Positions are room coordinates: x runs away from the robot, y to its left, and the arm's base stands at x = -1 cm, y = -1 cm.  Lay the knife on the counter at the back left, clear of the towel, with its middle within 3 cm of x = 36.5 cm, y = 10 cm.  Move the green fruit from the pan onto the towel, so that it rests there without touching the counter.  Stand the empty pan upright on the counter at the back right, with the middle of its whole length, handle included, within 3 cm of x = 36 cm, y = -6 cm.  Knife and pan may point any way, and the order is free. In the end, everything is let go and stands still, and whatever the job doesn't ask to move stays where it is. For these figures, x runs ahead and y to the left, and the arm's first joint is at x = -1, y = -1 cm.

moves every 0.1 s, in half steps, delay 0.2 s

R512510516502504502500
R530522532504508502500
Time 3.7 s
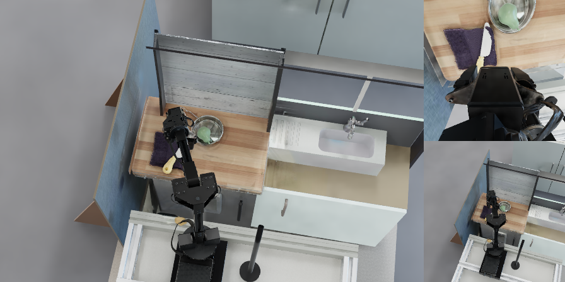C567 R481922428507599491404509525056

R543534541506512503500
R552540551505516505500
R547534544503514504500
R544530539503512504500
R538528537503510504500
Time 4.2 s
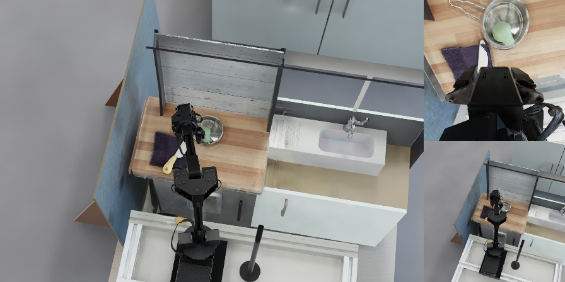C567 R488927436506600495405507531056

R536526533503510504500
R533524526504510502500
R524516517502506502500
R520514515500504502500
R520514517502504502500
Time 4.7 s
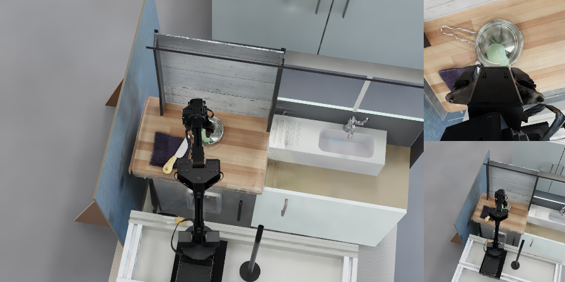C567 R494932443503600499407503537056

R520516515500506502500
R520514515500506502500
R521512513
R519512512502504502500
R519514512
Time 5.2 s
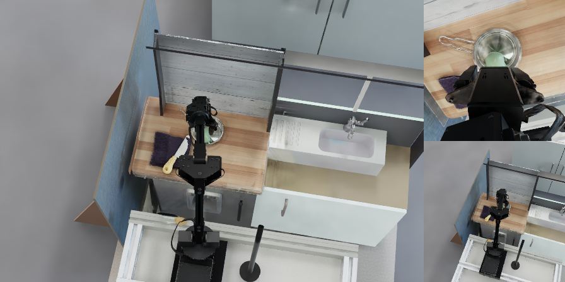C567 R496934446502600500408502539056

R517512508
R513508506
R512506503
R510506503
R509506505
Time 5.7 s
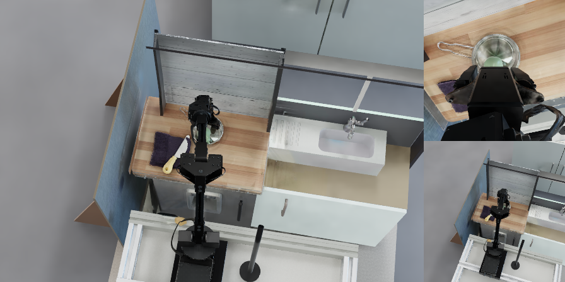C567 R497935447502600500408502540056

R512506503
R508506501
R504502502
hold
hold
hold
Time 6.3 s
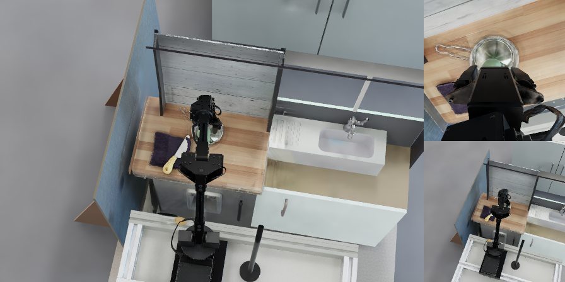C567 R498935448502600500409501540056

hold
R504516500
R506532501
R504538497
R501536492
R499530490
R499524490
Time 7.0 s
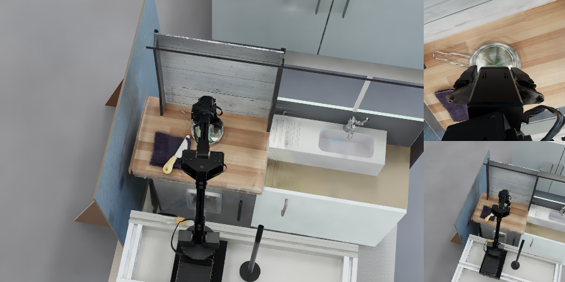C567 R499940450502600503409500540056

R499516492
R501514494
R501518494
R499520494
R499522492
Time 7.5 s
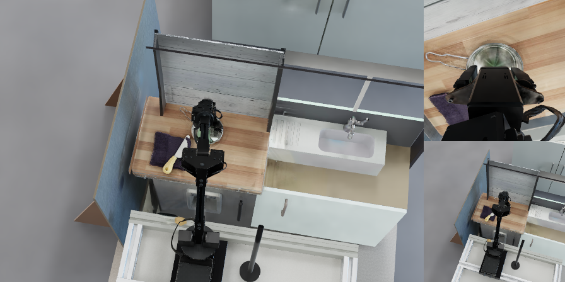C567 R499944449501600503409500540056

R499516492
R499508492
R499504494
R499504494
R498504496
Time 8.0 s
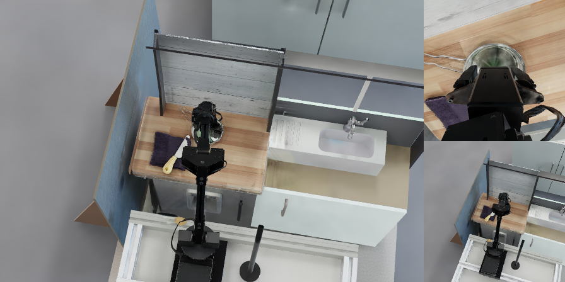C567 R499947449501600502408500540056

R500502496
R498502496
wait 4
R500500498500484500500
R500500498500468500500
R500498498500464502500
R500500496500462500500
